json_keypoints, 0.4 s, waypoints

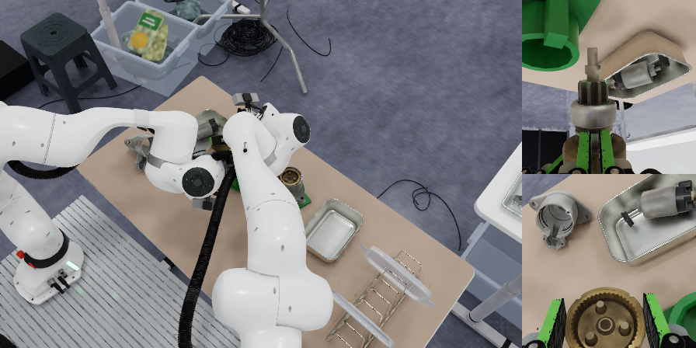R 537 153 214, -9 75 -65, 87 -26 -42, 62. L 485 119 206, 58 43 -69, -57 82 4, 9. Camera -37 -475 1303, 42 35 -83, 64 -77 0
{"right": {"points": [547.8, 62.5, 291.7, 501.7, 163.6, 230.9, 572.7, 142.3, 196.5]}, "left": {"points": [416.1, 66.8, 288.8, 477.1, 130.5, 206.1, 493.5, 106.6, 204.9]}}

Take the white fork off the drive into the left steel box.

{"right": {"points": [549.1, 61.7, 291.6, 519.7, 157.8, 222.7, 555.9, 146.8, 204.7]}, "left": {"points": [395.1, 54.7, 306.2, 458.2, 115.3, 223.5, 469.8, 99.0, 222.8]}}
